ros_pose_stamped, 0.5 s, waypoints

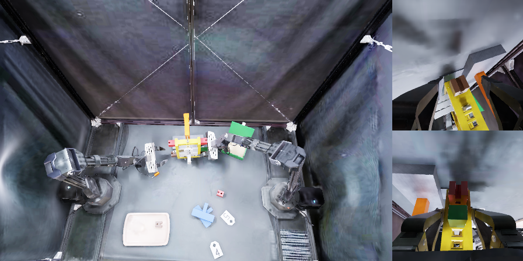R 227 -35 72, -5 64 -77, -99 -11 -2, 42. L 204 148 59, 41 -55 -73, 91 16 39, 49. Camera -241 -32 1236, 45 1 -89, 2 -100 0
right_pose: {position: {x: 0.2274, y: -0.0351, z: 0.0719}, orientation: {x: -0.704, y: 0.622, z: 0.248, w: 0.237}}
right_gripper: {position: 0.0418}
left_pose: {position: {x: 0.2043, y: 0.1484, z: 0.0586}, orientation: {x: 0.643, y: 0.671, z: -0.059, w: 0.363}}
left_gripper: {position: 0.0493}

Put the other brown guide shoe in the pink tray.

right_pose: {position: {x: 0.2273, y: -0.0350, z: 0.0719}, orientation: {x: -0.704, y: 0.622, z: 0.247, w: 0.237}}
right_gripper: {position: 0.0000}
left_pose: {position: {x: 0.2065, y: 0.1441, z: 0.0826}, orientation: {x: 0.649, y: 0.714, z: -0.182, w: 0.193}}
left_gripper: {position: 0.0497}
